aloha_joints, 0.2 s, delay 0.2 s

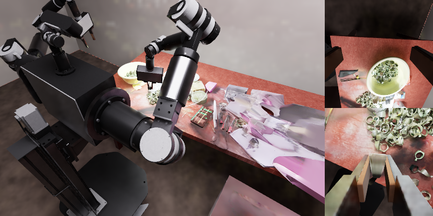R joints 34 101 -32 -86 120 46 53, 419 -48 166, 21 21 -96, 49 -87 -8, 14. L joints -15 48 -23 -99 84 -117 21, 426 455 314, 21 3 -98, 96 19 21, 74. Camera -273 -624 872, 58 41 -70, 58 -82 0
[-0.268, 0.831, -0.406, -1.719, 1.472, -2.034, 0.370, 1.00, 0.588, 1.755, -0.564, -1.492, 2.101, 0.811, 0.922, 0.19]

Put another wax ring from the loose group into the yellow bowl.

[-0.268, 0.831, -0.406, -1.719, 1.472, -2.034, 0.370, 0.99, 0.384, 1.842, -0.451, -1.226, 1.942, 0.757, 0.663, 0.00]
